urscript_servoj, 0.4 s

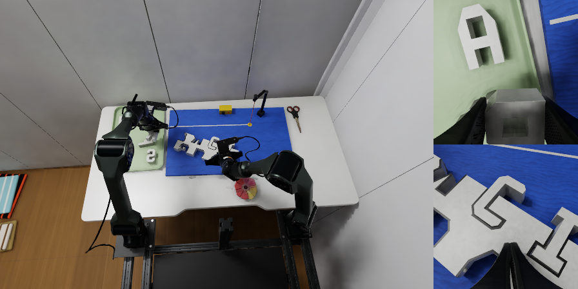R joints 55 114 -49 84 -30 -48, 320 -32 67, 69 16 -70, 22 -98 -1, 0. L joints -3 119 -86 -1 50 9, 447 270 90, 19 -3 -98, -21 -98 -1, 42. Camera -169 14 1057, 47 -3 -88, -6 -100 0
servoj([0.9620, 1.9871, -0.8577, 1.4599, -0.5189, -0.8427]) # right
rq_move(255) # right
servoj([-0.0594, 2.0750, -1.5057, -0.0206, 0.8702, 0.1507]) # left
rq_move(148) # left

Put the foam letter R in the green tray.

servoj([0.9638, 1.9903, -0.8432, 1.4442, -0.5340, -0.8246]) # right
servoj([0.0910, 2.0876, -1.4984, -0.0560, 0.8508, 0.2615]) # left
rq_move(199) # left
